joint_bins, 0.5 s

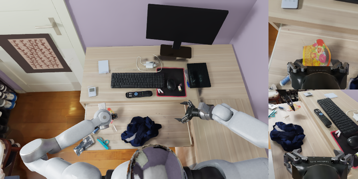R joints -115 -13 47 115 57 -7 -23, 403 -226 192, 36 59 -73, 89 -44 9, 102. L joints 30 -32 38 -113 -121 20 -68, 427 222 56, 35 3 -94, 14 -99 2, 89. Camera -9 42 1314, 46 0 -89, -4 -100 -1

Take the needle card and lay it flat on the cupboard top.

109 87 145 116 128 144 111 255 122 124 137 107 151 158 142 209
